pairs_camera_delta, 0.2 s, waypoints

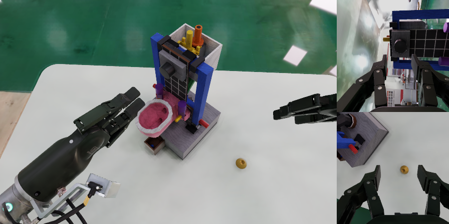R 275 12 474, -33 20 92, 94 17 30, 59. L -64 -25 407, 73 -66 19, 12 39 91, 39. Camera 651, -3 -49 -87

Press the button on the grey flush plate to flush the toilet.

done
